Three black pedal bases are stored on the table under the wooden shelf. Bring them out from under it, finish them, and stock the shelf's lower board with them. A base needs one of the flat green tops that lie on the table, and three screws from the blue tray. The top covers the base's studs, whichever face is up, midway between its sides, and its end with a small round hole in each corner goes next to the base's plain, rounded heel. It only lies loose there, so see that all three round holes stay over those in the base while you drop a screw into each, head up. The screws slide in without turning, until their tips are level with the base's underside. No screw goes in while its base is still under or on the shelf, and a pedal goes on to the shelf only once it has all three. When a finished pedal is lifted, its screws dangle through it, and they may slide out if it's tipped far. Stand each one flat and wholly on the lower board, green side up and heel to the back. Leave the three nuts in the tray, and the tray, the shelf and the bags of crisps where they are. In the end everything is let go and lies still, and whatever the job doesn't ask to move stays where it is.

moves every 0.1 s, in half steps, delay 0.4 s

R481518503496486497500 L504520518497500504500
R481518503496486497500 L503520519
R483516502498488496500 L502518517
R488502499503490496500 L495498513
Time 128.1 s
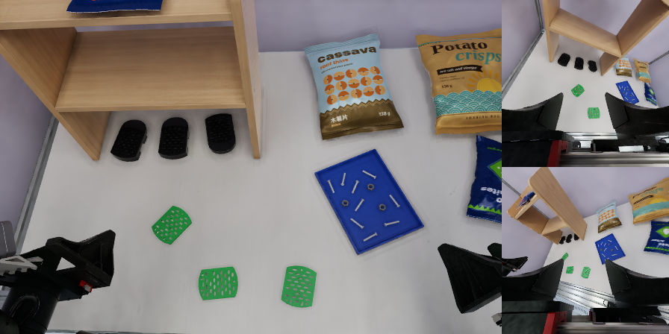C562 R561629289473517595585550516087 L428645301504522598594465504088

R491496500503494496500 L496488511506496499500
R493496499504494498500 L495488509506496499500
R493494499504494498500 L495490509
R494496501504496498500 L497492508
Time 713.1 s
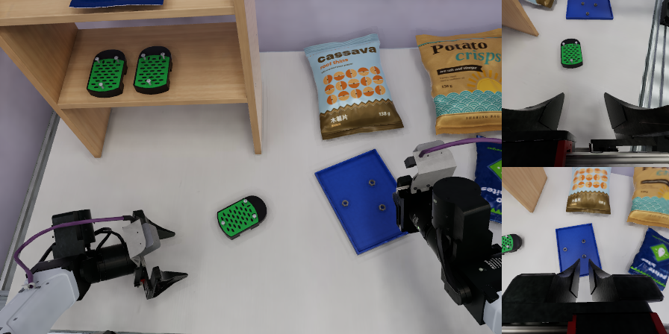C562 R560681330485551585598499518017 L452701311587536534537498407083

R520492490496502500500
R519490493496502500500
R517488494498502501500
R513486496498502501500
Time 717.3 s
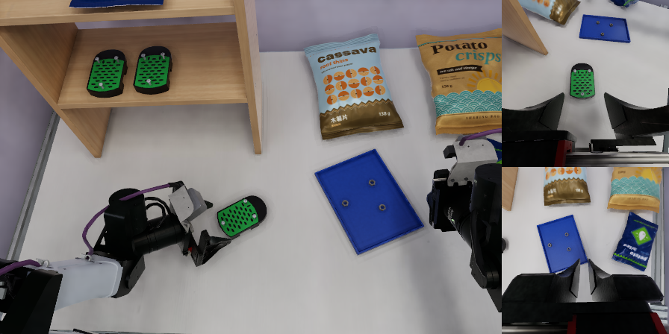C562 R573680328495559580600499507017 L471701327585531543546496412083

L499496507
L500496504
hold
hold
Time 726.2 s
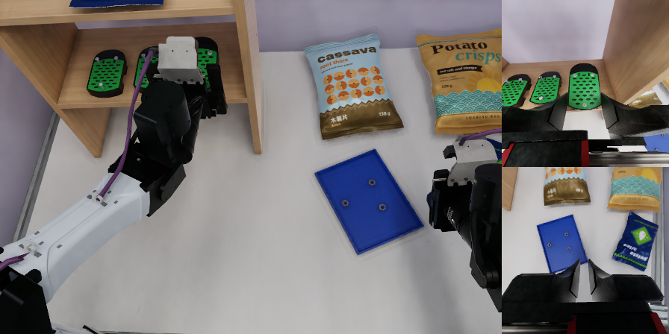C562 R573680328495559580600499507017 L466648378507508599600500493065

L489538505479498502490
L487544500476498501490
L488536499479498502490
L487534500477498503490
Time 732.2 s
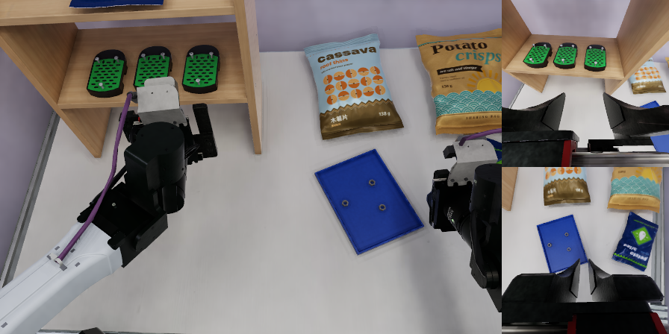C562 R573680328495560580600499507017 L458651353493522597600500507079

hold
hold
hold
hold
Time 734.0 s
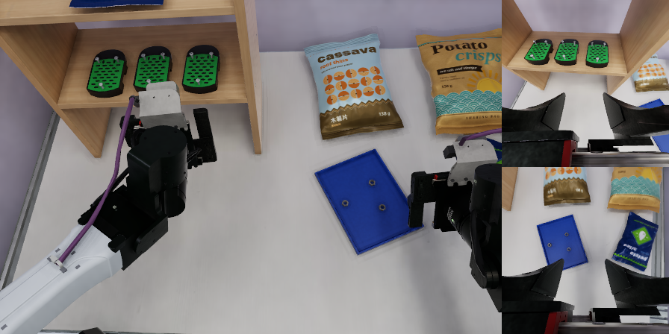C562 R573680328495560580600499507087 L457652352491523597600502508079

hold
hold
hold
hold
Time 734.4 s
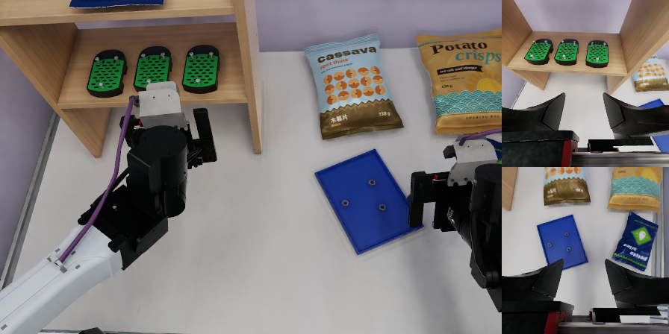C562 R573680328495560580600499507087 L457652352491523597600502508079

hold
L500496500
hold
hold
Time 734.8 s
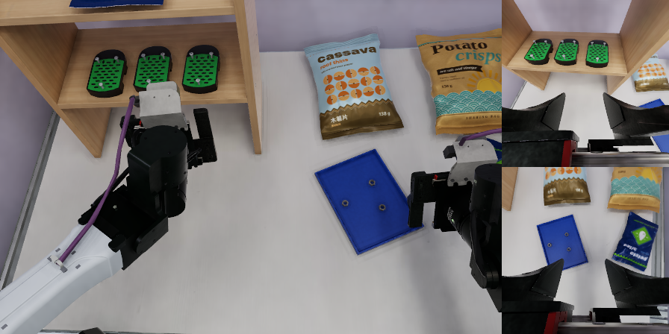C562 R573680328495560580600499507087 L457652352491523597600502508079

hold
hold
hold
hold
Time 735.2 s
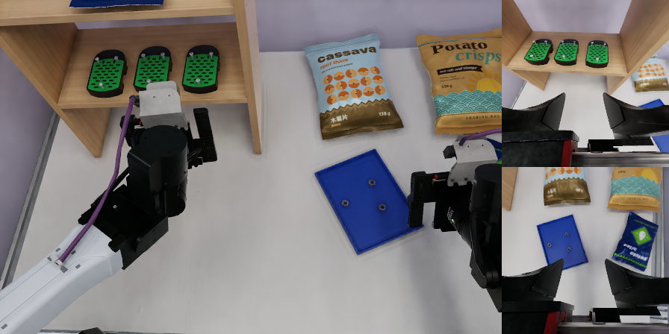C562 R573680328495560580600499507087 L457652352491523597600502508079

done
